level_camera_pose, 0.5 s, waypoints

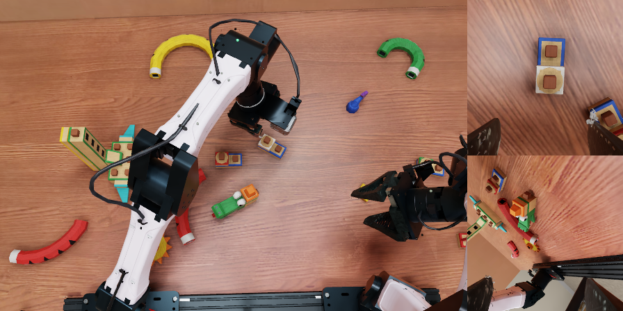R 232 724 158, -71 70 12, 45 57 -69, 62. L 50 798 365, 25 96 -11, -48 2 -87, 58. Camera 908, -1 94 34, 100 1 0
R558681289429570512545557431062 L512700341525596489452502413058

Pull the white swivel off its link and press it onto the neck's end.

L513706340522597487449500414057
